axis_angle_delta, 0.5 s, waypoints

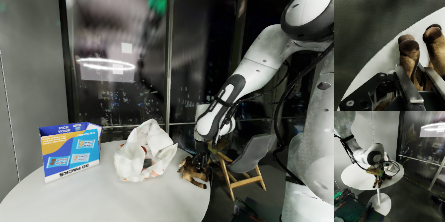R 382 -91 44, 3 -3 -100, -2 100 -3, 25. Camera 27 476 436, 74 -66 -14, -66 -75 4

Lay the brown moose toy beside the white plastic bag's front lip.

position: -0.3 0.1 0.1; rotation: 0.94 0.35 -0.02 0.4; gripper: 4.4
